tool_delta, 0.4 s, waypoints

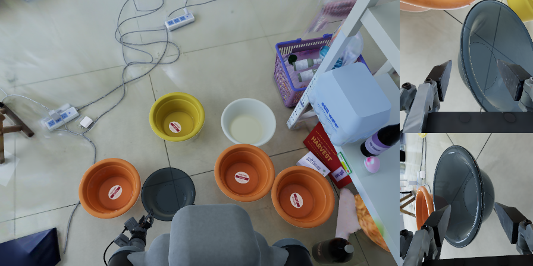R -10 1427 273, -56 58 59, 57 79 -24, 59. L -241 1446 252, 7 65 76, 68 -58 44, 58. Camera 1576, 0 91 42, 100 0 0

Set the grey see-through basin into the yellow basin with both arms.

R496511534500500500498 L493491535500500500498
